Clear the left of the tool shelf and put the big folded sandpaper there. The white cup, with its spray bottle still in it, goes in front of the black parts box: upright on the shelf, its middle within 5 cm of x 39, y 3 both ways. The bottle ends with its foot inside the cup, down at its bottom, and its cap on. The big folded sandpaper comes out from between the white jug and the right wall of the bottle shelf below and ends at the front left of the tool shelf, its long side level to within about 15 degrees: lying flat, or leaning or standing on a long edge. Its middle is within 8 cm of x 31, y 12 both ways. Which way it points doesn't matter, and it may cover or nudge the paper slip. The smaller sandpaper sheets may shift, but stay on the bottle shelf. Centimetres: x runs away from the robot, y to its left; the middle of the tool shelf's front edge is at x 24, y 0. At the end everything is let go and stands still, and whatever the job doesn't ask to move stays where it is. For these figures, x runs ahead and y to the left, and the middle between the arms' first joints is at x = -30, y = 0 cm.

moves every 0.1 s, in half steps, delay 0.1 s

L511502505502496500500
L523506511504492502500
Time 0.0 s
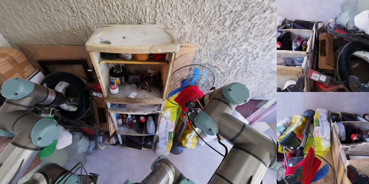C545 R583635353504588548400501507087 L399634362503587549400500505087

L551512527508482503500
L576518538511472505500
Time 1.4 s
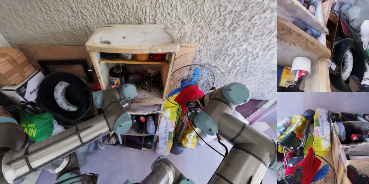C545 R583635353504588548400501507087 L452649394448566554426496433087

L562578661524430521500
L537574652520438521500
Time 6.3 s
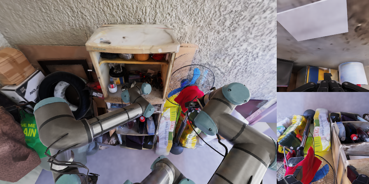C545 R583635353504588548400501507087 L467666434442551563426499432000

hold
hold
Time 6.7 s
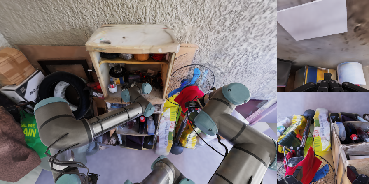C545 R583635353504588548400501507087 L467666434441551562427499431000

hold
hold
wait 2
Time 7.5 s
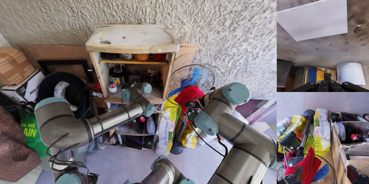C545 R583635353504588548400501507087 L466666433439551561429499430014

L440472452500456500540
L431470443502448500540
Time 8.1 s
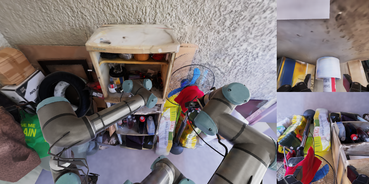C545 R583635353504588548400501507087 L457662426426551544448500414072

L485492488500490500509
L493496495500494500507
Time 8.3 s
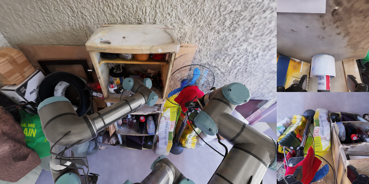C545 R583635353504588548400501507087 L455661424424551541452499412083

L496498498
hold
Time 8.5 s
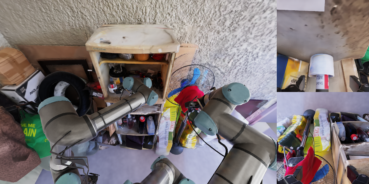C545 R583635353504588548400501507087 L454660424424551540454499411087

hold
hold
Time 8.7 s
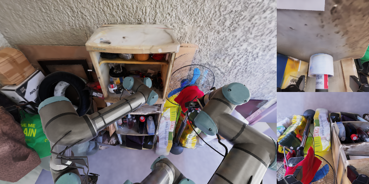C545 R583635353504588548400501507087 L454660424423551539454499411087

hold
hold
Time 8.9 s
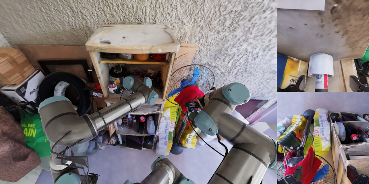C545 R583635353504588548400501507087 L454660424423551539454500411087

L495508511500502500500
L489516523500504500500
L473528537
L458540547500506502500
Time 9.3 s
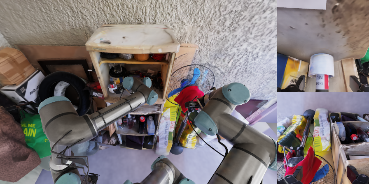C545 R583635353504588548400501507087 L454661425424551540454500411087

L443546549
L433550550
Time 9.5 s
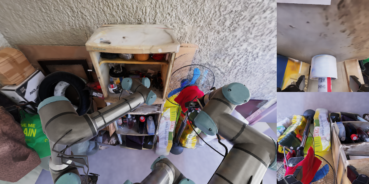C545 R583635353504588548400501507087 L451663427424551540453500412087

L436546542
L441540535
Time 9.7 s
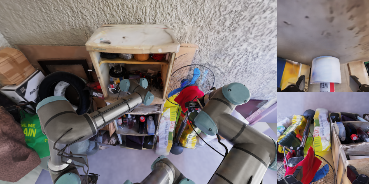C545 R583635353504588548400501507087 L448666430424551541452499412087

L459528525500500500460
L472518515500500500460
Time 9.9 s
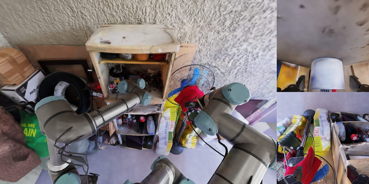C545 R583635353504588548400501507087 L443669433424550541452499412087

L485510508500500500460
L492506503
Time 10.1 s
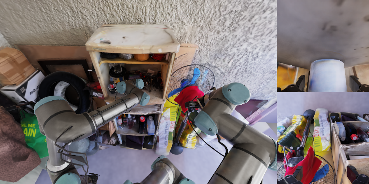C545 R583635353504588548400501507087 L442670434424551541452499412080

L496504501500500500460
L498502502500500500460
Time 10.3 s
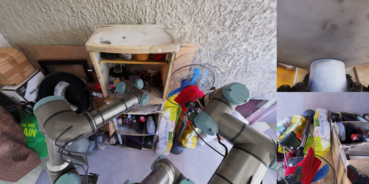C545 R583635353504588548400501507087 L442670434424550541452500412069

L498502500500500500460
L498502500500500500460
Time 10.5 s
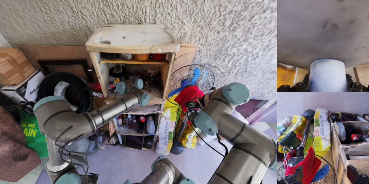C545 R583635353504588548400501507087 L442670434424551541452500412069

hold
L506488497
L513474494498502500490
L541468493498514500490
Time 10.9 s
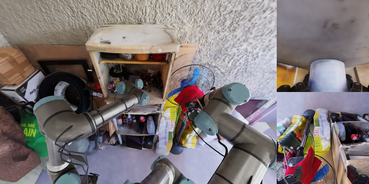C545 R583635353504588548400501507087 L441670434424550541452499412069

L571462493500528500490
L607468495500544500490
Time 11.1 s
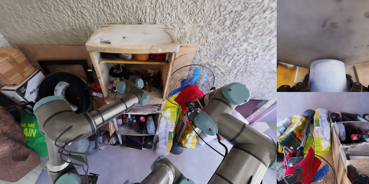C545 R583635353504588548400501507087 L443669434425551542451499413069

L631476498500558500490
L646484508500566500490
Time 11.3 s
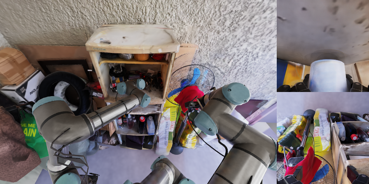C545 R583635353504588548400501507087 L451666434430551550442499419069

L653490515500572500490
L650494527502574500490
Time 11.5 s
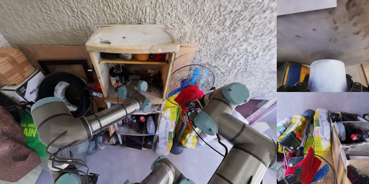C545 R583635353504588548400501507087 L460666434438551559431499428069

L645498536502574500490
L624500538502566500490
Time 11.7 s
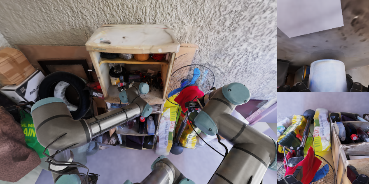C545 R583635353504588548400501507087 L467666436445551566423499436069

L606504538502556500490
L577512528502542500490
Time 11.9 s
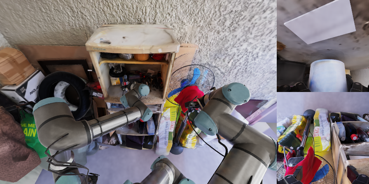C545 R583635353504588548400501507087 L474666438455551573415499448069

L554518521502530500490
L535522512500518500490
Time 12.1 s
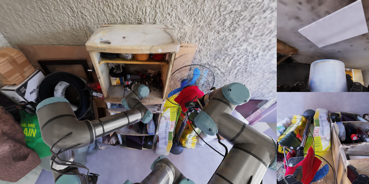C545 R583635353504588548400501507087 L480667441464551578409500458069

L521526507500510500490
L512520502
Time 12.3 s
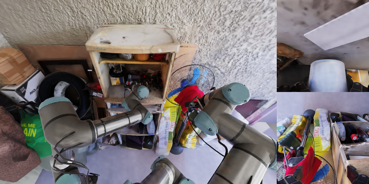C545 R583635353504588548400501507087 L482668441466551579408500461069

L506514501
L504508499
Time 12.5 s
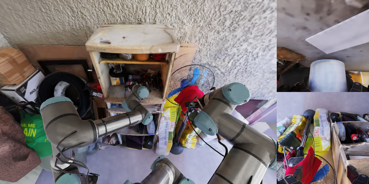C545 R583635353504588548400501507087 L483669441467551579408500462069

L504504499
L502502498
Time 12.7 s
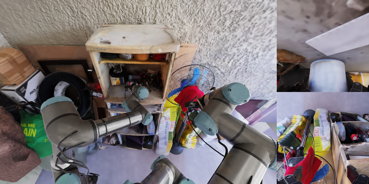C545 R583635353504588548400501507087 L483670441467551579408500462069

hold
hold
L502500498500502500519
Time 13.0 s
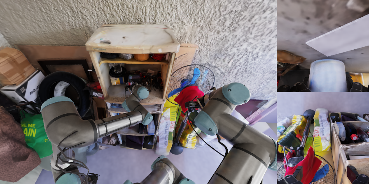C545 R583635353504588548400501507087 L483670441467551579408500462069

L502500498500502500519
L506492487500500500519
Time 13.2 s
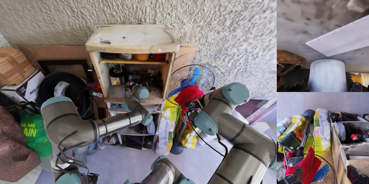C545 R583635353504588548400501507087 L483670441467551580407500462069

L511484475500500500519
L521464446500500500515
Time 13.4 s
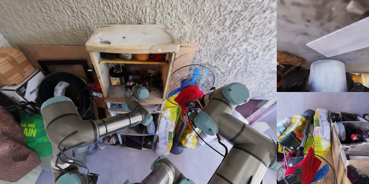C545 R583635353504588548400501507087 L483670441468551580407499463079

L530446419
L519426383498502500500
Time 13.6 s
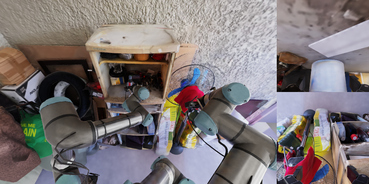C545 R583635353504588548400501507087 L485669438468551580407499463087

L506412356496506499500
L455416349490512499500
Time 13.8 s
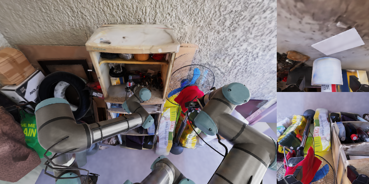C545 R583635353504588548400501507087 L486665432468551580407499463087

L408424351484516498500
L364438360478522495500
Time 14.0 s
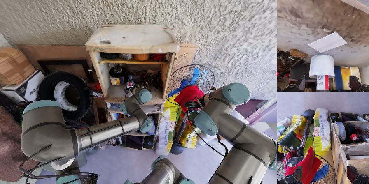C545 R583635353504588548400501507087 L485659423470553579406499465087

L337448369476524495500
L323454373474526495500
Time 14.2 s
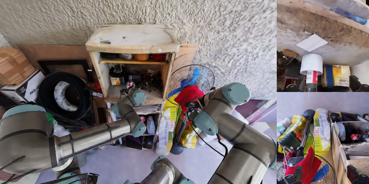C545 R583635353504588548400501507087 L478655414473556578405498469087

L314458378474528497500
L310458379474528497500
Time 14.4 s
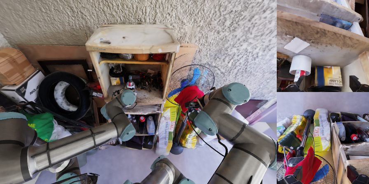C545 R583635353504588548400501507087 L465652405479562576403497476087

L310460379472528496500
L310460379472528496500
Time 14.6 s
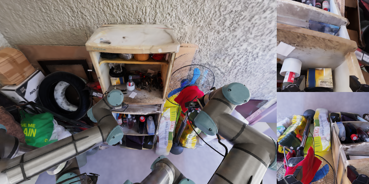C545 R583635353504588548400501507087 L457650399483565574402497480087

L310460379472528495500
L310460379474528495500
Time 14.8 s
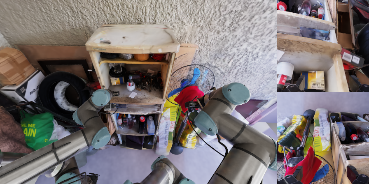C545 R583635353504588548400501507087 L442647391489571570401497488087

L310460379474528495500
L327462387476526495500
